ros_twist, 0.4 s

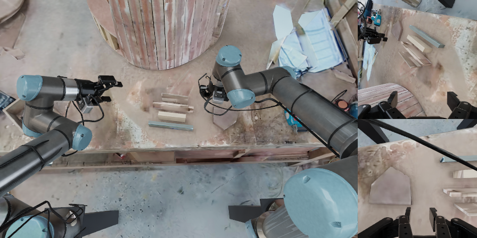R 502 -187 118, 0 0 -100, 21 98 0, 36. L 502 218 211, 32 -63 -71, -31 64 -71, 88. Camera 78 0 985, 36 -3 -93, -4 -100 2

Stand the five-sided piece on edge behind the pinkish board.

right_twist: {linear: {x: -0.049, y: -0.153, z: -0.080}, angular: {x: 0.00, y: 0.00, z: -2.05}}
right_gripper: {position: 0.036}
left_twist: {linear: {x: 0.000, y: 0.000, z: 0.000}, angular: {x: 0.00, y: 0.00, z: 0.00}}
left_gripper: {position: 0.088}
